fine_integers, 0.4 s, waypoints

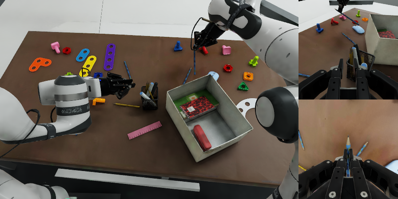R 711 -187 149, 5 45 -89, 18 -88 -43, 6. L 467 96 163, 49 -75 -44, -83 -56 3, 23. Camera -8 -38 847, 51 6 -86, 9 -100 -2
71083,-18710,14880,-26702,-2242,-1222,605,46674,9612,16331,20397,-10607,12485,2329

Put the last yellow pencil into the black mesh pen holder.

67529,-12080,19887,-22749,-6852,-4013,43,45110,15353,11305,19622,-14979,9222,3754
